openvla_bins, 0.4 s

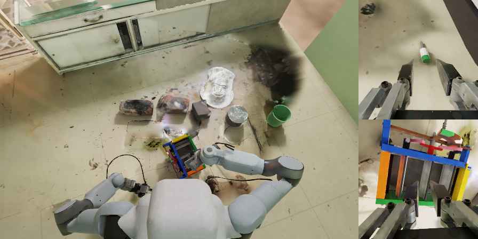R 66 249 1248, -28 24 93, -61 -80 2, 19. L -172 518 1358, 73 48 49, -18 83 -53, 33. Camera 1509, 2 -41 -91

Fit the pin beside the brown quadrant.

128 128 128 128 128 128 49 129 132 130 129 127 133 84
